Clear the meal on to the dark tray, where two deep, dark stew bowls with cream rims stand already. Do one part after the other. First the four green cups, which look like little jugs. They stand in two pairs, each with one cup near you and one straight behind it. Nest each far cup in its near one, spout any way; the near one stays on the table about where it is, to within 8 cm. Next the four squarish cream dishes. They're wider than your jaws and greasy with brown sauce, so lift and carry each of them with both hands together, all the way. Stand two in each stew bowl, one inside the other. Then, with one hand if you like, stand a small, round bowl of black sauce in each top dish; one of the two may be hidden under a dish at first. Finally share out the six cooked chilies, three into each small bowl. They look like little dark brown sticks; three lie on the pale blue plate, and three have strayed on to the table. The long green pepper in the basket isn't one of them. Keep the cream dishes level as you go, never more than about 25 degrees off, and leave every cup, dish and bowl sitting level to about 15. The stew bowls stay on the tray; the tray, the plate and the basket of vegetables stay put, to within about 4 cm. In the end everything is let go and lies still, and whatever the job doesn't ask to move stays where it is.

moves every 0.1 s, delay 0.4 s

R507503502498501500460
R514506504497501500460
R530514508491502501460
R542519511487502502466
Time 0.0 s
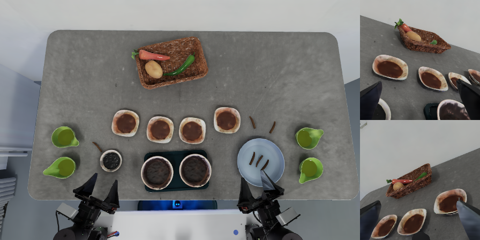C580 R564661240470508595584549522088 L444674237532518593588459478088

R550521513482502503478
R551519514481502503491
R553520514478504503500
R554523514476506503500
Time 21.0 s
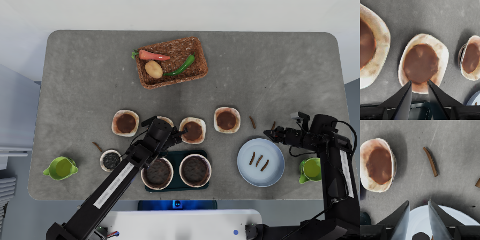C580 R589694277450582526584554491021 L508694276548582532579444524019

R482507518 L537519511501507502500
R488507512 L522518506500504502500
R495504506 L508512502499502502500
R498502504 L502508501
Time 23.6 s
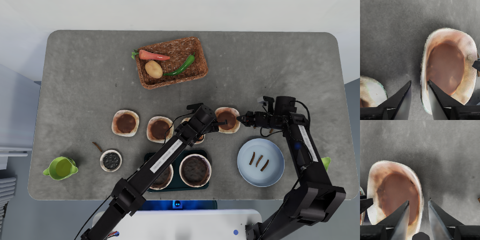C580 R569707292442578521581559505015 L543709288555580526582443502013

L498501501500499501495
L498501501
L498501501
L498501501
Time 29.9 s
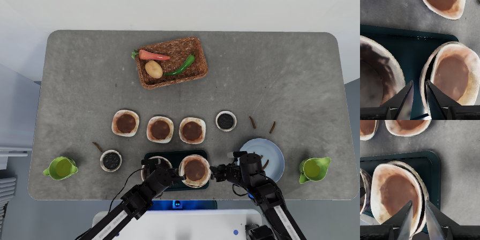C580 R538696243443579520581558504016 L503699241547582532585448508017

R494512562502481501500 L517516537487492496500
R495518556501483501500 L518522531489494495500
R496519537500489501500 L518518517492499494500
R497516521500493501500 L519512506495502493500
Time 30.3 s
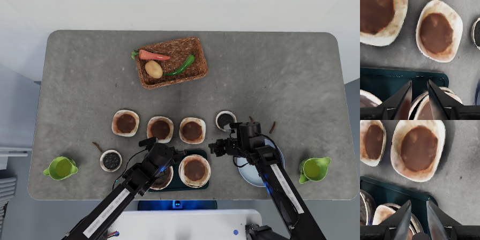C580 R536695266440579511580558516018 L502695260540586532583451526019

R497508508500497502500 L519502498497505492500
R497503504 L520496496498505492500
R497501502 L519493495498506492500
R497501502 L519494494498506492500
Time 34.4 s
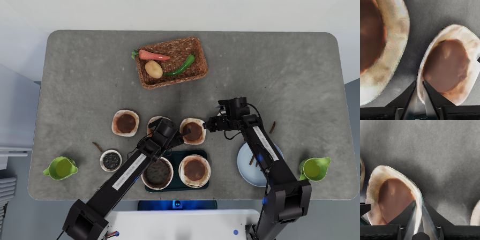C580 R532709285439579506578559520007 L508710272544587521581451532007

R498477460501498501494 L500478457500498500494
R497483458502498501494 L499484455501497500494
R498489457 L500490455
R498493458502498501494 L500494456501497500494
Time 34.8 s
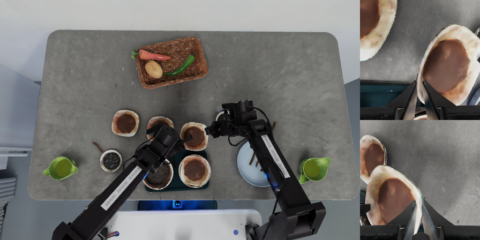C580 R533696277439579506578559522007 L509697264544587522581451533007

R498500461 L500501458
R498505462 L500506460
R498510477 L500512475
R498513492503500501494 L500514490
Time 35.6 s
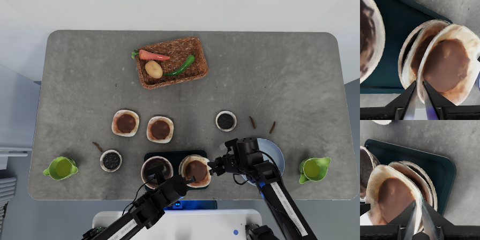C580 R534694245439579502577559524007 L510695231544587523580451535007

R499499505 L500500502
R499498505 L499500502
R499497504 L499499502
R499497504 L499499502
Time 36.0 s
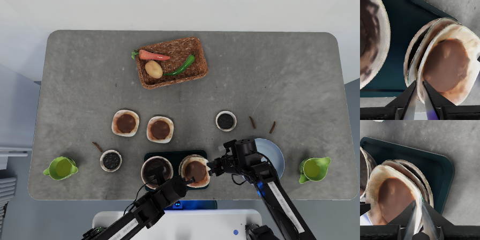C580 R534697245438579502577559525006 L510698231543587523580451535007

R499497504 L499499502
R499498504
R499498503
R500498502
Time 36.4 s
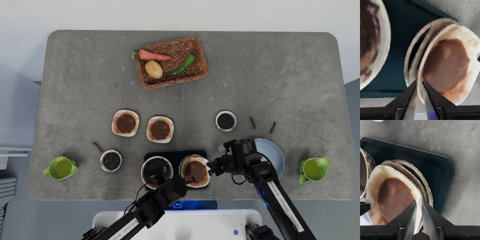C580 R534698245438579502576559525006 L510699231543587523580451535007

hold
hold
hold
hold
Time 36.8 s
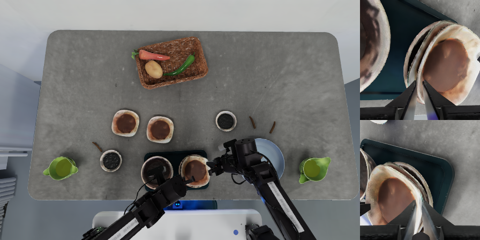C580 R534697246438578504576559526006 L510699232543587524580451535007

R499498500500500500514 L501499499499499500514
R499497500500500500508 L501498499499499500508
R502493501499500500505 L498492498500500500505
R504488498 L499485500
R501483498497500502505 L491484507502502498505
R496479497497500502505 L484486515503502498505
R478481503497503502500 L470493530505505498500
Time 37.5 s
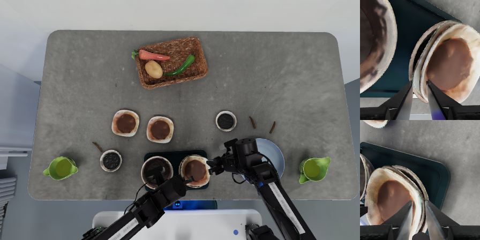C580 R534697248439579507578557527015 L509699231541588523580453537016

R463486508496506502500 L460498539507509498500
R449492516496511503500 L455503546509513498500
R444496522496514502500 L457502547511516497500
R440499524496517502500 L458503547512517497500
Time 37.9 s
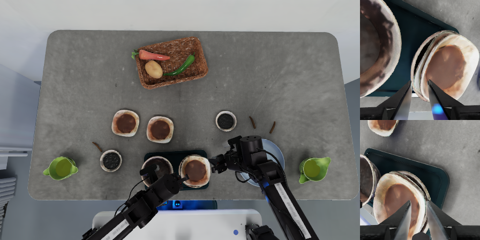C580 R535690250440579509578557526018 L503694234543587524579451536019

R440502524496519502500 L457504547513518497500
R442505524496520502500 L457503548514519497500
R443508525497520502500 L457502550514520496500
R443511524497519501500 L457503548513519497500
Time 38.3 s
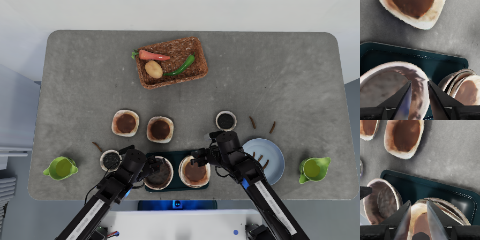C580 R517687257441579515580557517018 L484695250546585525582448525019

R443514523497519501500 L456504546513519497500
R445520522496518501500 L456504546512518497500
R446524522496517501500 L456505546511517497500
R452527519496514500500 L459507543510515497500
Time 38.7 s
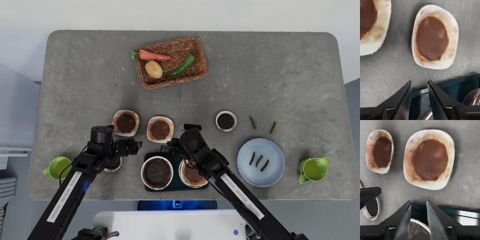C580 R494689266445578528581558498018 L465698267554580526583444503019

R457529515496511499500 L462508539508513497500
R472526507496507499500 L474509527506509498500
R484524501496504499500 L486509516504506498500
R494516498497502499500 L497504508503504498500
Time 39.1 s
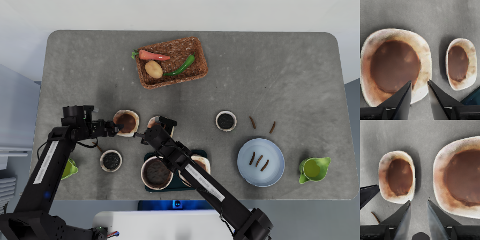C580 R472694276451578539578559481018 L446700285560576525580443483019

R497511496497500499500 L502501505502503498500
R498508494497500499500 L502500503502502498500
R498507494497499499500 L502501503
R498509493497499499500 L503501503
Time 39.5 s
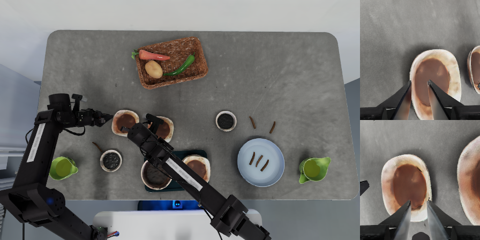C580 R463701280454578543576559474018 L436703293563575523578443473019

R498509493497499499500 L503501503
R499508494497499499500 L502500503
R499505495 L501500503
R500502498
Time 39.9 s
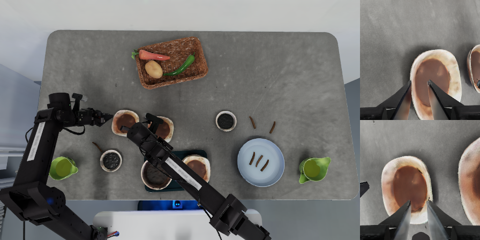C580 R462701281454578543576559474018 L435703294563574523577443472019

hold
hold
hold
R498512501 L502511500
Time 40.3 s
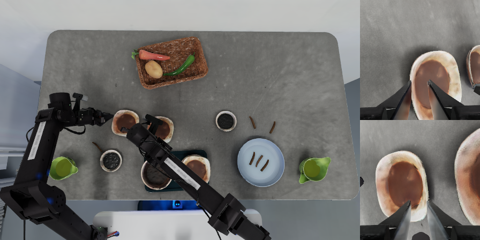C580 R462703279455580541577557473018 L436704294564573523576442471019

R496523501 L503523499
R495523501 L504524498
R495515501 L504516498
R496504502 L502506499
R497499502 L500503499
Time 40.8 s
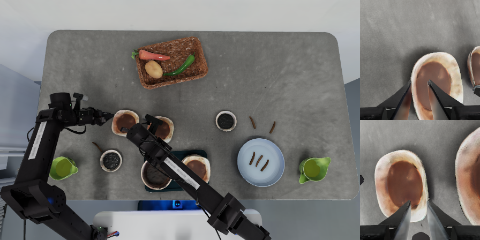C580 R462705279455580541577558473018 L436705295565573523576442470019

R499498502501501500482 L499501499499499500481
R499498501501501500482 L499500499499499500481
R501500501501501500492 L499500499499499501492
R502501501501500499494 L498501499499499501494
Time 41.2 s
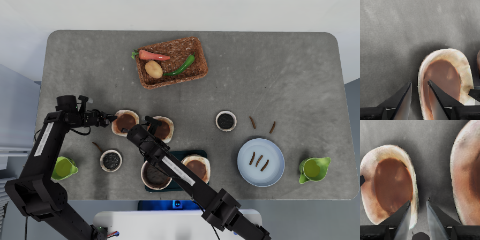C580 R461711279455580540577557472018 L438711294565573523576442470019

R501501501501500499494 L498501499499499501494
R501501500500500499494 L499501499500499501494
hold
hold
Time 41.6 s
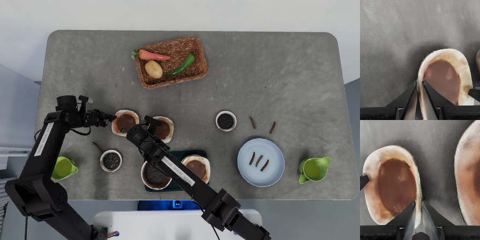C580 R460710280455579541577558473007 L438711294565572523575442470007

hold
hold
R502493497 L502493497
R503486493 L505485494500500499494
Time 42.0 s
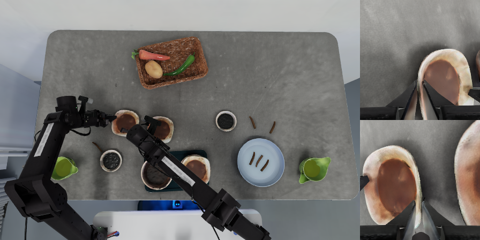C580 R460710280455579541577558473007 L438711294565572524576441471007

R511476483 L512475484
R518470475 L518469476
R521469470 L522469470
R522473468 L523472469
R523477467 L524477467
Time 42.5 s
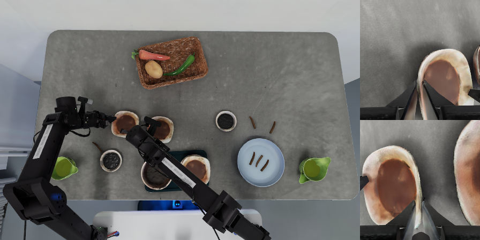C580 R460709278455580540577557473007 L438709293564573523576442472007

R524480466 L525479467
R525484465 L525483466
R525487464 L525486465
R525490463 L526490464
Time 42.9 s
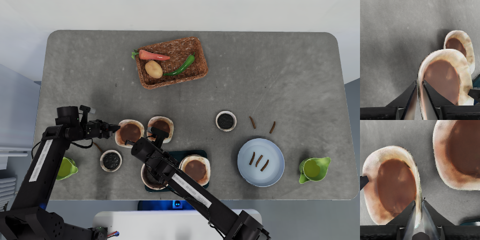C580 R469698266455580540578557472007 L447698280565573523576441472007

R526493463 L526493464
R526497464 L527497465
R526500464 L526499465
R525506465 L525506466
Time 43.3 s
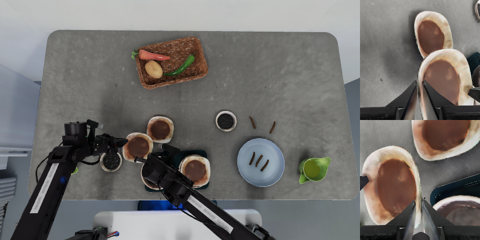C580 R479692252455580540578557473007 L457693266565573523576441472007

R524512466 L524512468
R517515478 L517515480
R510515490 L510515491
R504510499 L504510499503500499494
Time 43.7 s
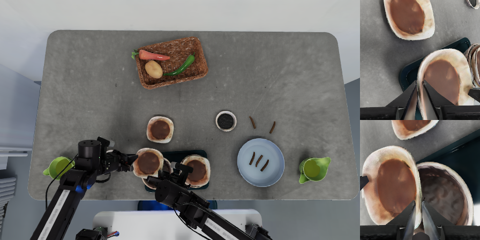C580 R488692239455580540578557473007 L466693253564573523576441472007

R502506501 L502505502
R501502503 L502501503
R501500503 L502500503
R501498502 L502499503
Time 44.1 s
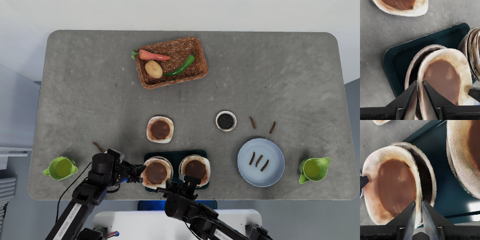C580 R495699229455580540578557473007 L473699243564573523576441472007

R501498502 L501498503
R501498501 L501498502
R500498501 L501498502
R500498501 L501498502
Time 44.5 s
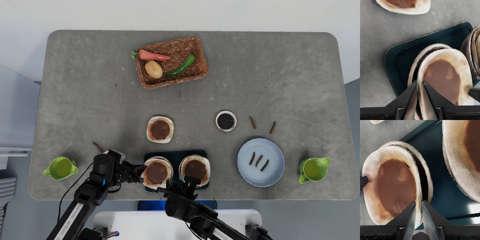C580 R496700229456580540578557473007 L473701243564573524576442472007

L501498502
L500499502
L500499501
hold
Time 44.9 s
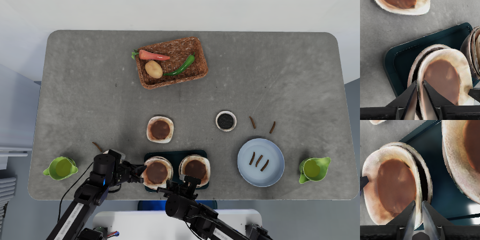C580 R496700229456580541578557473007 L473701243565573524576442472007

hold
R499498500500499501514 L500498501500501500514
R499497500500499501508 L500497501500501500508
R503493498500499501505 L497493501500500500505
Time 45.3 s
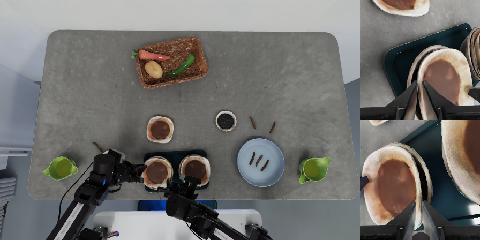C580 R496700229456580541578557473007 L474701244565572524576441471007

R505490495 L495489500
R507484500499499500505 L495486506498500499505
R507481505499498499505 L498486511497501499505
R504482524499496499500 L502493523495501499500
R503487539499495499500 L504500533494500499500
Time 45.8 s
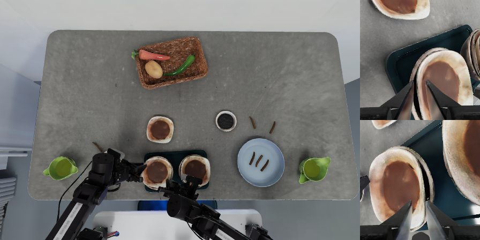C580 R497698230454578542576559473016 L472699245564573525577443470015

R503496552499494499500 L505505542492500500500
R502500556499492499500 L506506546491500501500
R501508558499491499500 L506507547490500501500
R500512557500490500500 L505509546489499502500
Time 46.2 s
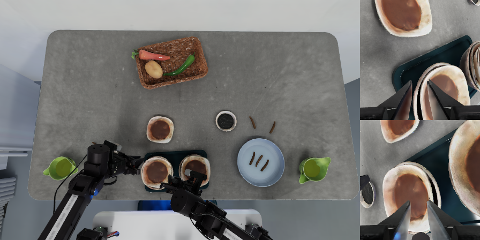C580 R499691237455578543576559472019 L471696253563574525578444472018

R499522548500491500500 L504510539491499501500
R498527542500492501500 L504512532492499501500
R495524525500494501500 L503511518494499500500
R495518513501495502500 L503511508495500500500
